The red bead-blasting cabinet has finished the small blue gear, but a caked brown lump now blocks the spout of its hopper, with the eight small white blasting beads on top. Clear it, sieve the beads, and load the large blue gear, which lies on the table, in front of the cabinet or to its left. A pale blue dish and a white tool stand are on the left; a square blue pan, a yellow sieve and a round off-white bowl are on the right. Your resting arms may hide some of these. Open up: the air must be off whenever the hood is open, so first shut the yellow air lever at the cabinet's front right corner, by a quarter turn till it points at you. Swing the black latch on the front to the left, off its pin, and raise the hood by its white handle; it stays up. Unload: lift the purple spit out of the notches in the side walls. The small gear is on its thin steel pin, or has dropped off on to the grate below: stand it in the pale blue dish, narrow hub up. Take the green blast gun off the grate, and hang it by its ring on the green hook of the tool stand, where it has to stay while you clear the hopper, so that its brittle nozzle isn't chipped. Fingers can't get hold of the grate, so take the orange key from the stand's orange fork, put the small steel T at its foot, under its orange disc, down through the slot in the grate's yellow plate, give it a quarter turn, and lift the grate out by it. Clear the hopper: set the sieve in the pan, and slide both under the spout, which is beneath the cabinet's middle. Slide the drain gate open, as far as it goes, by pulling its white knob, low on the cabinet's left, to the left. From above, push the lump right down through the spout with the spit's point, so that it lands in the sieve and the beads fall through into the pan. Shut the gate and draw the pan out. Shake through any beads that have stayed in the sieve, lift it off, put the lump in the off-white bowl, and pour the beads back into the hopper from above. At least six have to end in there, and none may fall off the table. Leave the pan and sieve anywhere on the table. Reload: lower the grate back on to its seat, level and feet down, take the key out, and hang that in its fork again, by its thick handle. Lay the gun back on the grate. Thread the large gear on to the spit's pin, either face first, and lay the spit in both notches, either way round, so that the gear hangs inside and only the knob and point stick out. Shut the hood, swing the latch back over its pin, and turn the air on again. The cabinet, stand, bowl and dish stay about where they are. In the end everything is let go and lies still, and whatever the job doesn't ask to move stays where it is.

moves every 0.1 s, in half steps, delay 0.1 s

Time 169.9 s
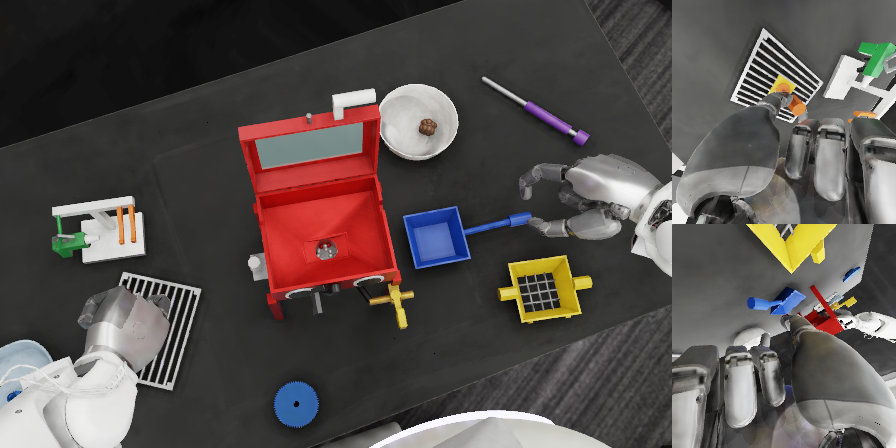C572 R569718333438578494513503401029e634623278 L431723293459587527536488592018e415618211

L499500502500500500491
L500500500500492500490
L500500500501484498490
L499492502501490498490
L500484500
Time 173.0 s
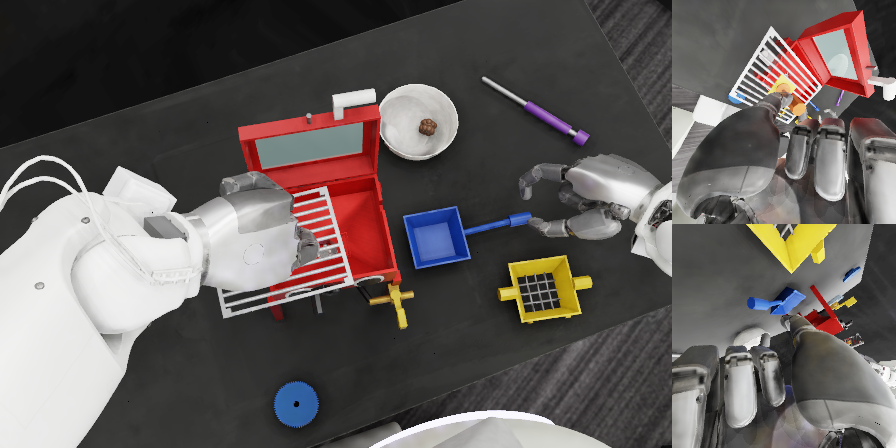C572 R569718333438578494513503401029e634623278 L483664306501587550597487521018e438586220

L514510512499504502490e513502521
L549538540499512502490e540510567
L584560551500520500490e561522595
L577552535498518499490e551524576
L537524512498508499490e523512532
L509506501
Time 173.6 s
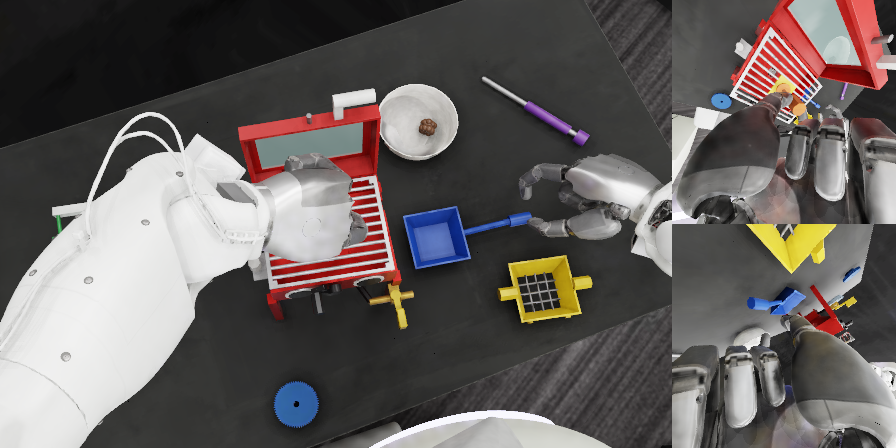C572 R569718333438578494513503401029e634623278 L497674315506587549599487510018e446589233

hold
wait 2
L498504503
L497508505500498500490
L497510505
L497510505498498499490
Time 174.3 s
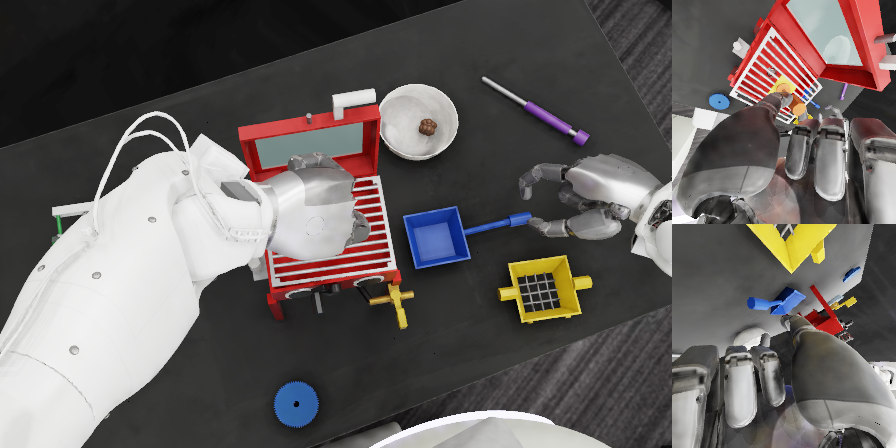C572 R569718333438578494513503401029e634623278 L497676315506587549599487511018e447590234

L499508506
L498506503498498499490
L499506502
L498508503
L498508503500498500490
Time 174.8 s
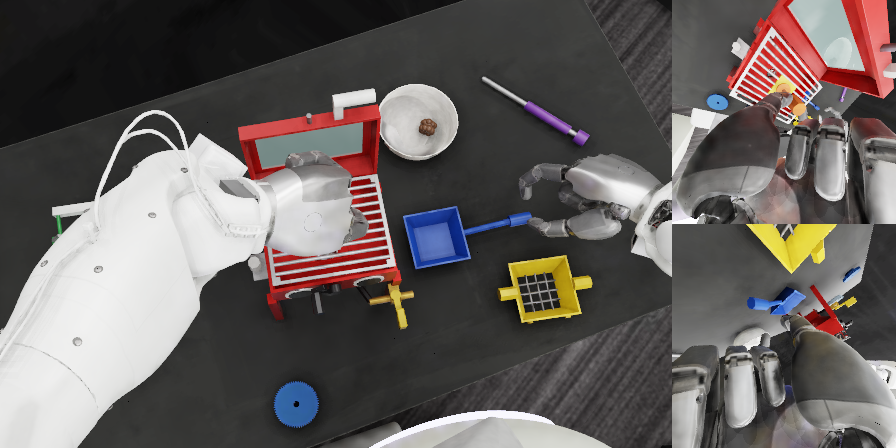C572 R569718333438578494513503401029e634623278 L496677317506587548598486512018e447592235

L498506503
L498506503498498499490
L498504503
L499506502
L500506500
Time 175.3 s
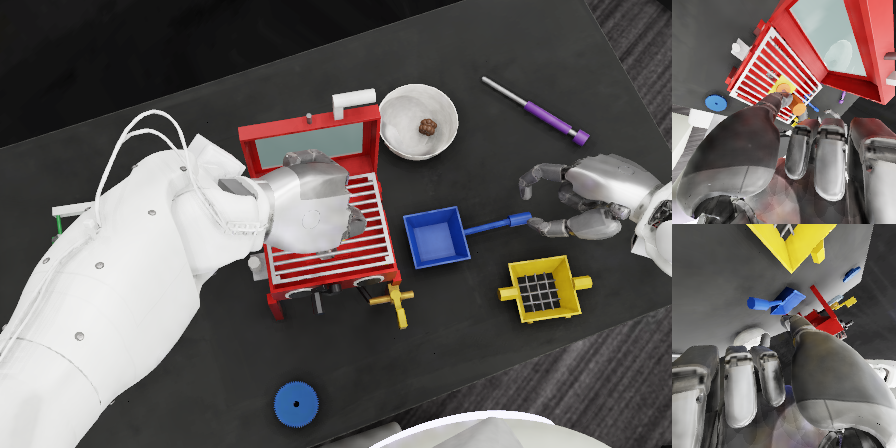C572 R569718333438578494513503401029e634623278 L496679318506588548598486514018e447593236

L500506500
L499508502
L499506502
hold
hold
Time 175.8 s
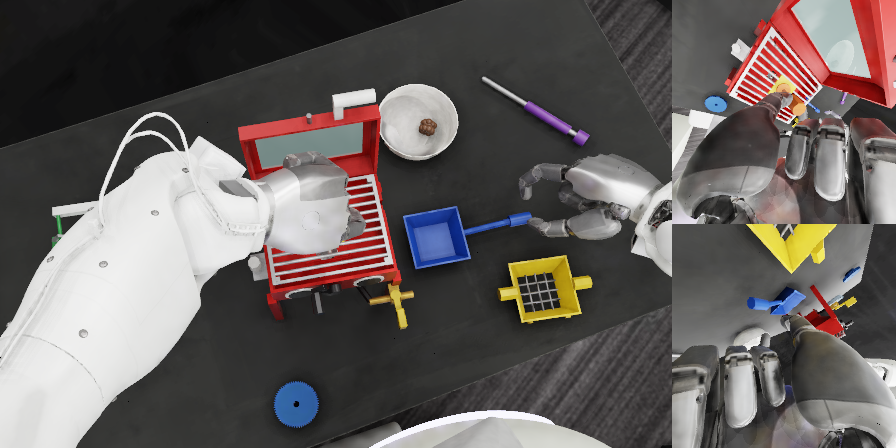C572 R569718333438578494513503401029e634623278 L496680318506588548598486514018e447594237

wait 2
L500502500
L500504500502498501490
L500504500
L500506500
L500508500
L500508500
L500508500
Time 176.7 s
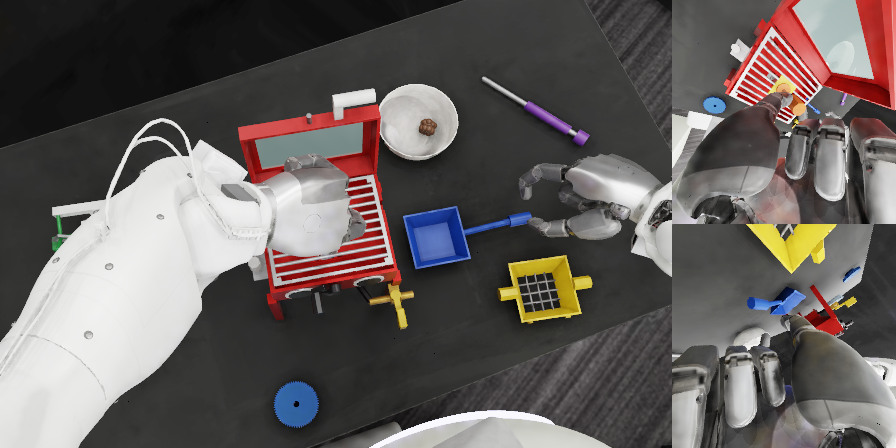C572 R569718333438578494513503401029e634623278 L496682318505587548598486514018e446594237

L499508502
L499506502e490512501
L500506500e488512500
L498508499
L498508499
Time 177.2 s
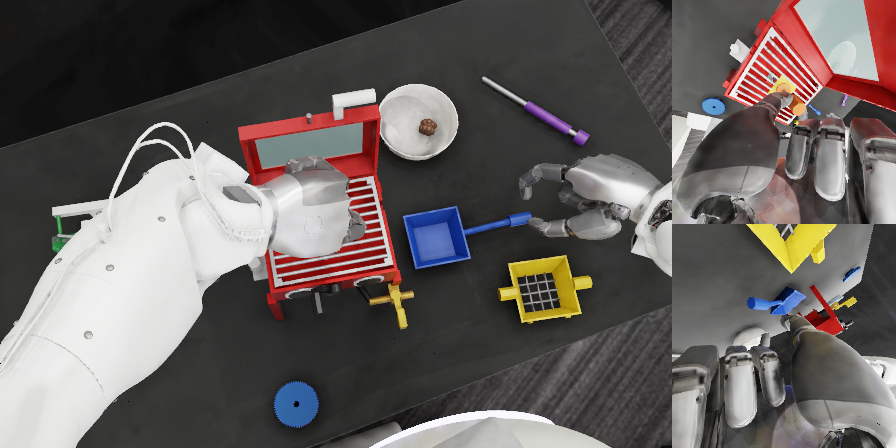C572 R569718333438578494513503401029e634623278 L496684318505587548598486514018e445596238

L498508499
L500508500
L500508500
L500506500
L500506500
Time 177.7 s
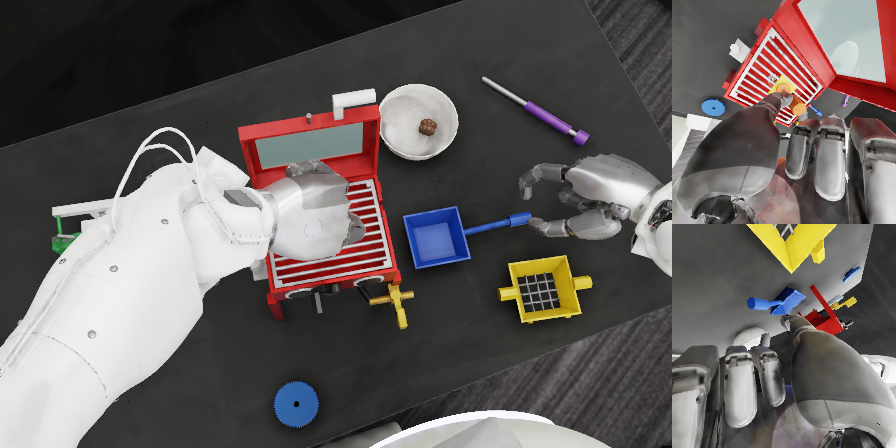C572 R569718333438578494513503401029e634623278 L496686318505587548598486514018e445597238

L500508500
L500506500
L499506502
L499508502e490512501
L500508500e488512500
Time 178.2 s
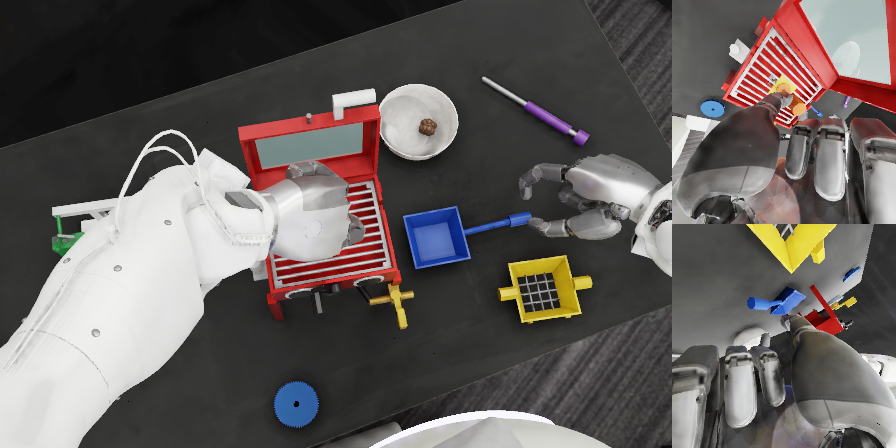C572 R569718333438578494513503401029e634623278 L496687318505587549598486514018e445598239

L498508499
L498506499
L498504499
L498506499
L500508500
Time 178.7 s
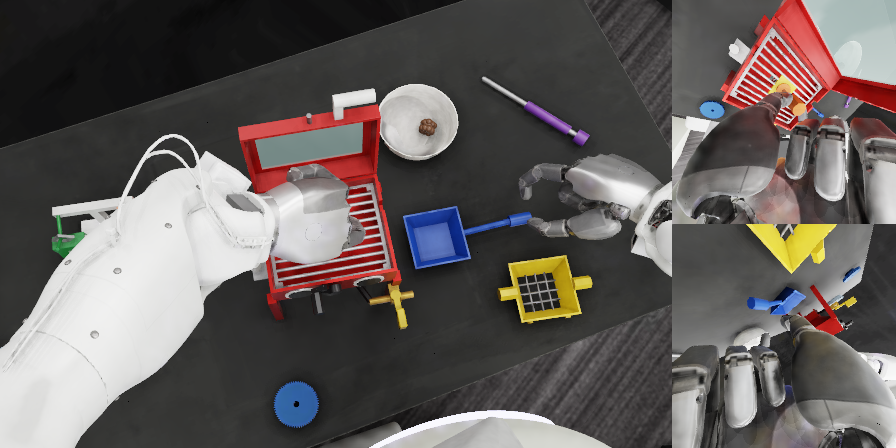C572 R569718333438578494513503401029e634623278 L496689318505587548598486514018e444600239

L500508500
L499506502
L499506502
L500508500
L500508500
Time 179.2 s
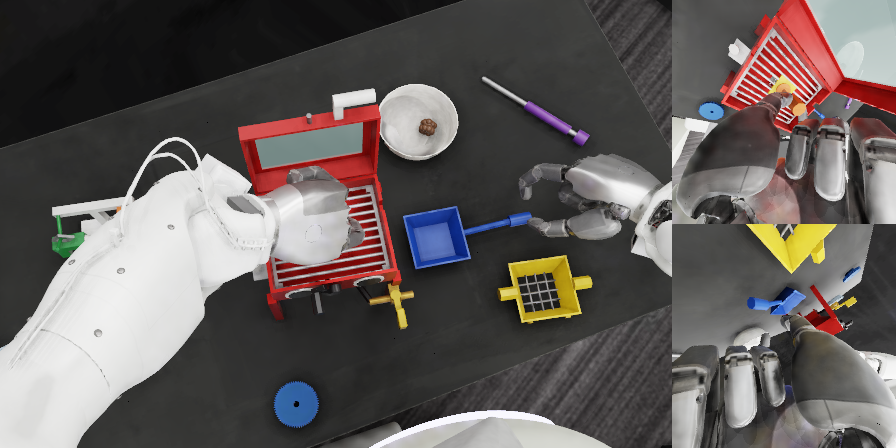C572 R569718333438578494513503401029e634623278 L496691318505587548598486514018e444601240

L500506500
L500506500e491510499
L500506500e489512498
L497508498
L498508499
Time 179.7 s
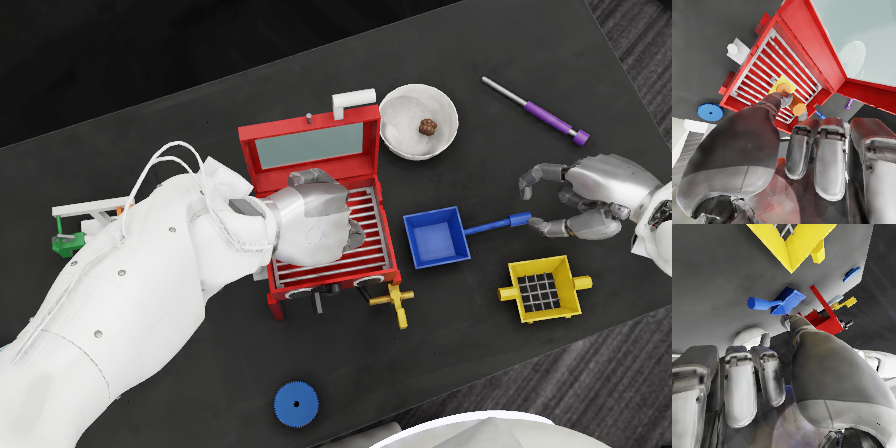C572 R569718333438578494513503401029e634623278 L496692318505587548598486514018e443603240

L500508500
L500506500
L500504500
L500506500
L498508499
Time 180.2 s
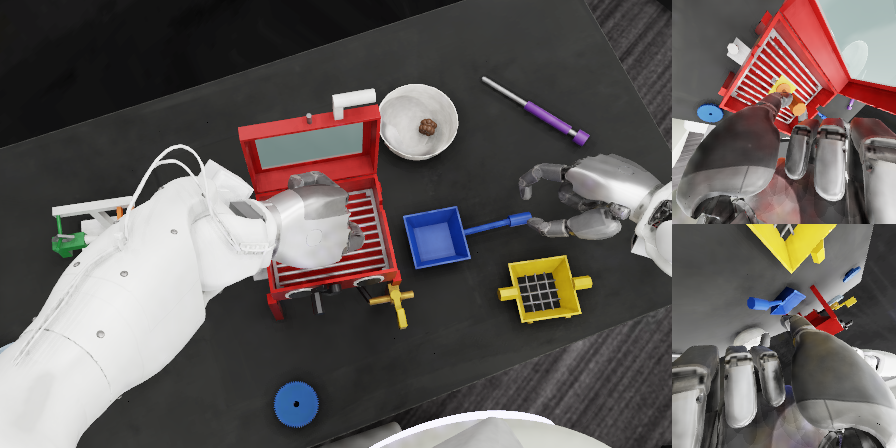C572 R569718333438578494513503401029e634623278 L496694318506587548598486514018e443604241

L497508501
hold
hold
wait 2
L500500500500484500490
L501500498500468500490
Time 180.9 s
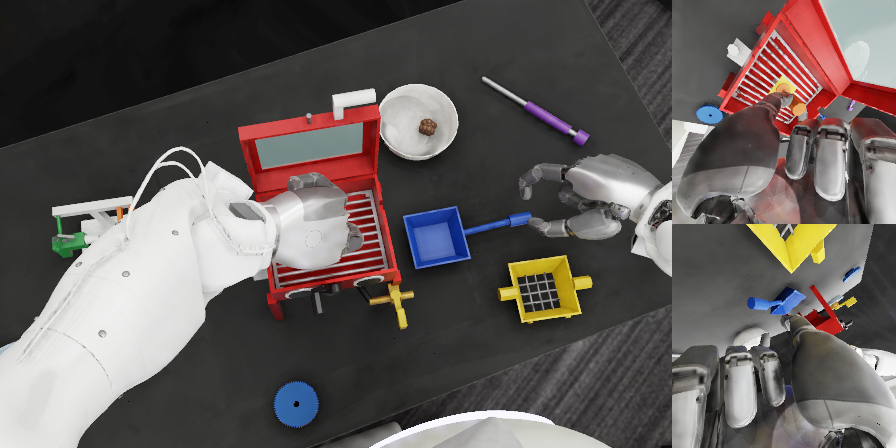C572 R569718333438578494513503401029e634623278 L496695318503587549597486519018e443603240

L498500499500464500490
L498500499500464500490
L498500499501464503490
L500500500501466503490
L501500498500466500490
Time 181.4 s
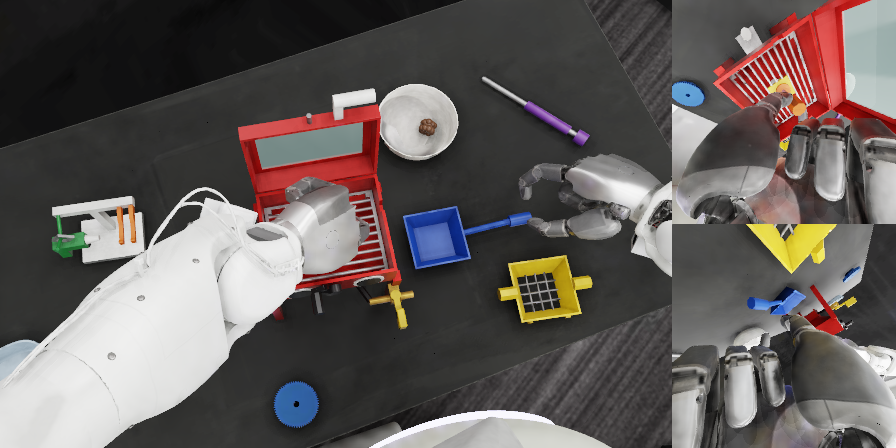C572 R569718333438578494513503401029e634623278 L496695318486587547585486551018e443600239

L500498500500464500490
L500500500500464500490
L501500498500464500490
L501500498500464500490
L501500498500464500490
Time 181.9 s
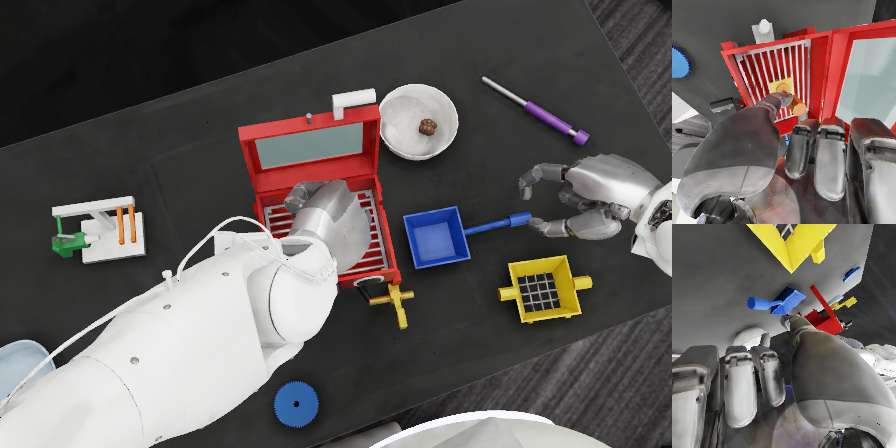C572 R569718333438578494513503401029e634623278 L495695318470587540562486577018e445600240

L504500498499466502490
L504500498499466502490
L501502498500466500490
L501502498500464500490
L503500499500480500490
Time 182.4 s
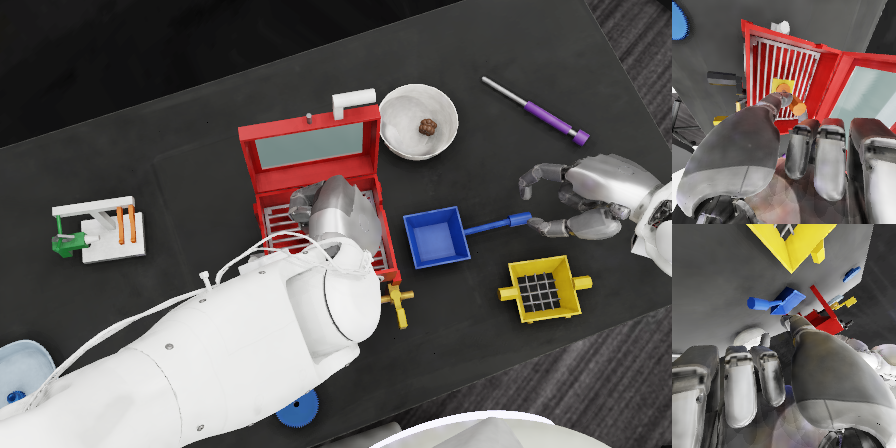C572 R569718333438578494513503401029e634623278 L496695317458587527532486594018e449601243

hold
hold
hold
L500492500
L500482500501502503490
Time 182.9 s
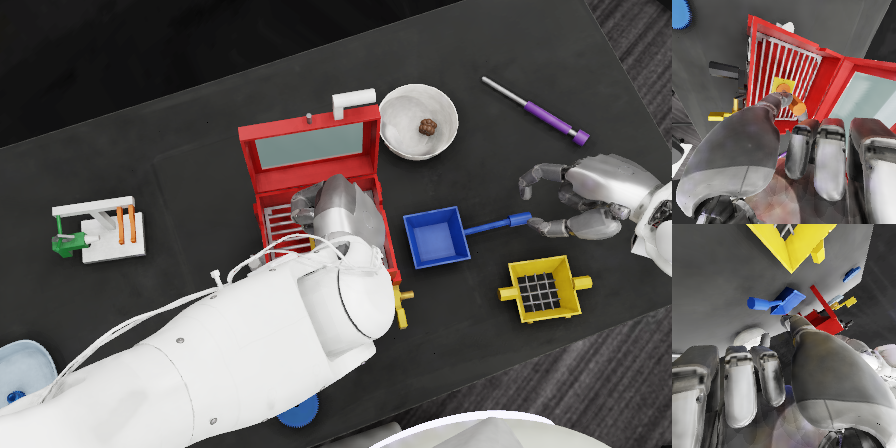C572 R569718333438578494513503401029e634623278 L496694318458587527531486594018e450601244

L498474499
L500470500
L500482500
L500494500
hold
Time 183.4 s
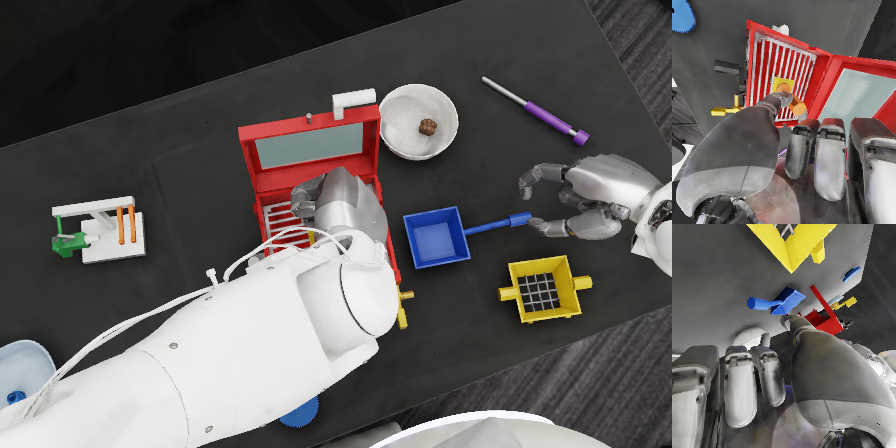C572 R569718333438578494513503401029e634623278 L496689317457586527532486594018e449599242

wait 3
L498504499
L498506499
L500508500
L501506503
L501506503
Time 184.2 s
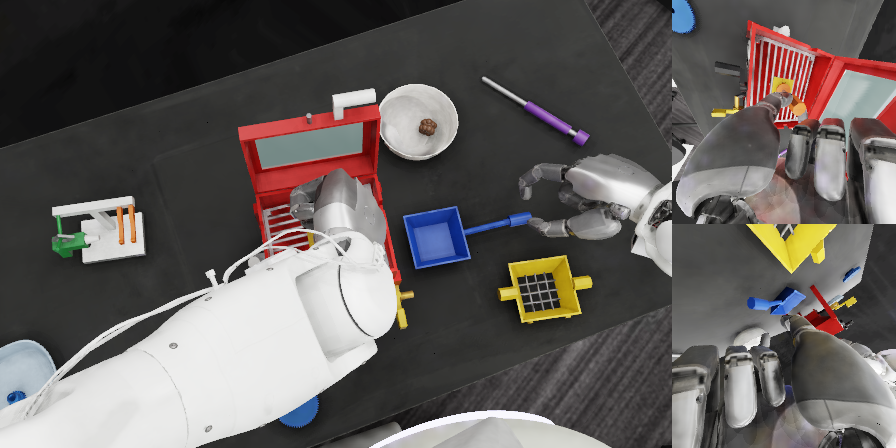C572 R569718333438578494513503401029e634623278 L496691317457586527532487594018e449599242

L500506500
L500506500
L500506500
L500506500
L502506501
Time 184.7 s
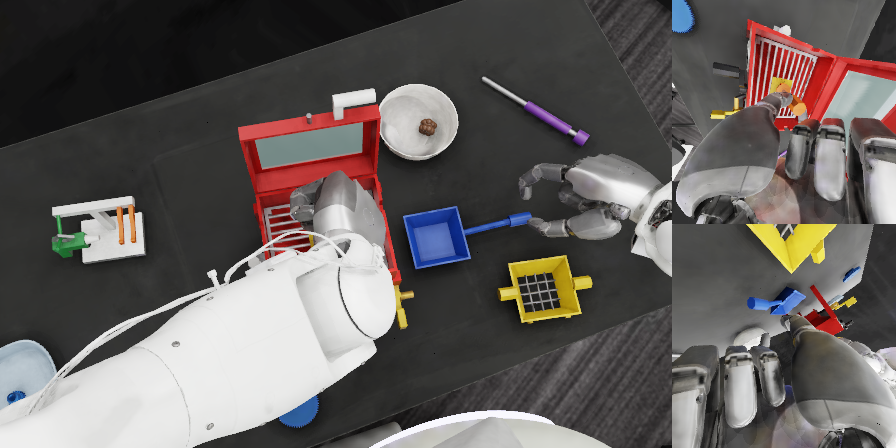C572 R569718333438578494513503401029e634623278 L496692317457586527532487594018e449600243

L502506501
L499506502
L499506502
L500508500
L500500500
